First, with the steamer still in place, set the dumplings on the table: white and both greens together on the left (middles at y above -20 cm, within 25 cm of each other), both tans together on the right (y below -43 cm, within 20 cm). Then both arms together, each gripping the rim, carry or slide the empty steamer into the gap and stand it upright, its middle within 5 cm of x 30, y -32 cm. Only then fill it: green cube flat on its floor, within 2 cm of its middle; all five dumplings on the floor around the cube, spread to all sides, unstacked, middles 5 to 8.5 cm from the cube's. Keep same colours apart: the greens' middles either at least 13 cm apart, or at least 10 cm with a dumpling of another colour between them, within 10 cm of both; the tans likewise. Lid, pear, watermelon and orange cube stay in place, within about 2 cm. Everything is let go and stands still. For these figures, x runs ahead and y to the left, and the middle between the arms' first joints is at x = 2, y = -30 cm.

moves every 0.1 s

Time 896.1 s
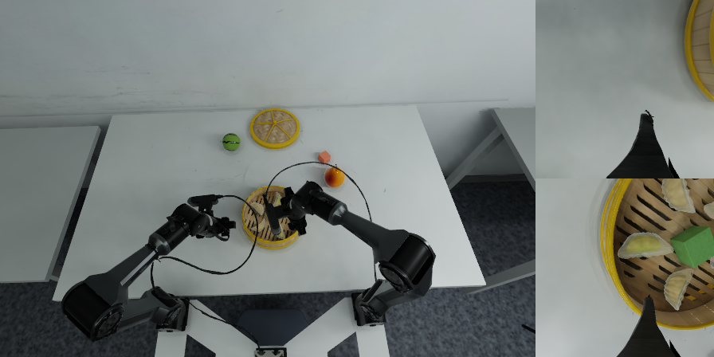C559 R511717345485597518472479594053 L456719335515596525599483503053

R501496496
R500496496
R500497497
R500498498
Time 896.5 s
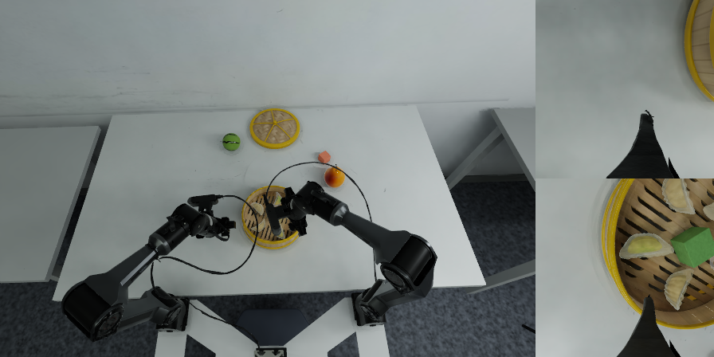C559 R511716344484597517472479594053 L456719335515596525599483503053

R501499498
hold
hold
hold
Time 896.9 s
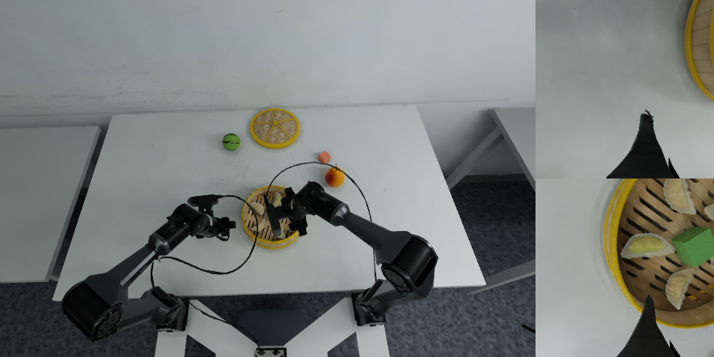C559 R511716344484597517472479594053 L456719335515596525599483503053

hold
hold
hold
hold
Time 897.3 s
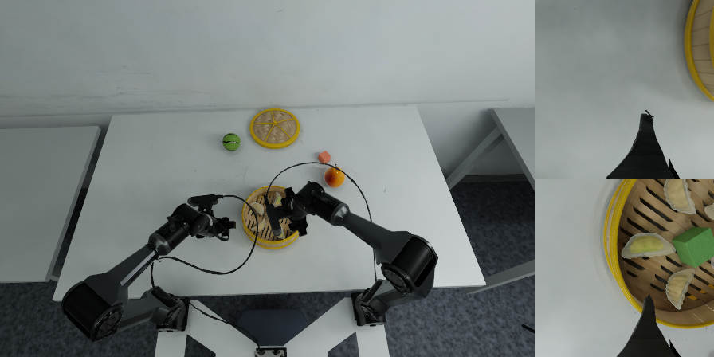C559 R511716344484597517472479594053 L456719335516596525599483503053

hold
hold
hold
hold
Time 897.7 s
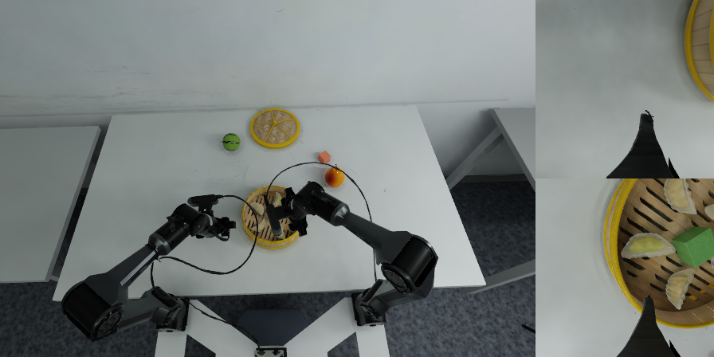C559 R511716344484597517472479594053 L456719335516596525599483503053

hold
hold
hold
hold
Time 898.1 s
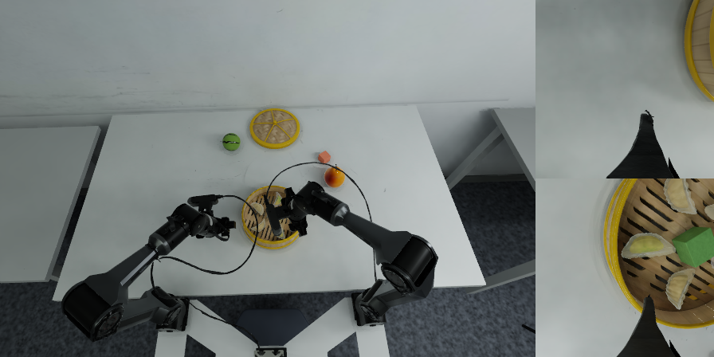C559 R511716344484597517472479594053 L456719335516596525599483503053

done
